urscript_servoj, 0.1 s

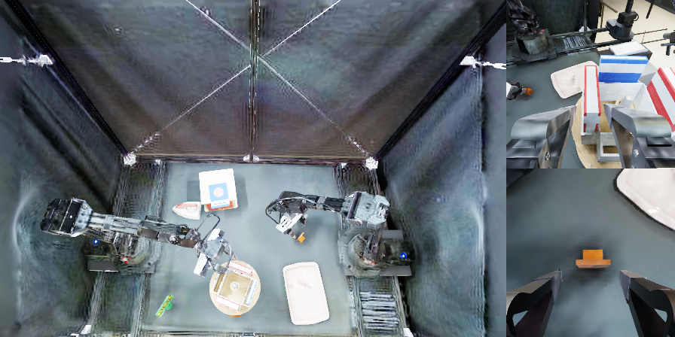R joints -25 16 22 10 80 15, 78 -201 62, -34 -37 -87, -73 69 -1, 55. L joints -4 -20 35 -38 23 43, -88 61 263, -33 -77 -54, -93 36 4, 31. Camera -224 9 1256, 44 -1 -90, 1 -100 2
servoj([-0.4278, 0.2872, 0.3795, 0.1711, 1.3897, 0.2657]) # right
rq_move(26) # right
servoj([-0.0773, -0.3452, 0.6180, -0.6704, 0.4006, 0.7491]) # left
rq_move(126) # left

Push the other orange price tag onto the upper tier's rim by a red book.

servoj([-0.4244, 0.2947, 0.3942, 0.1725, 1.3696, 0.2616]) # right
rq_move(21) # right
servoj([-0.0773, -0.3452, 0.6160, -0.6688, 0.4043, 0.7430]) # left
rq_move(121) # left
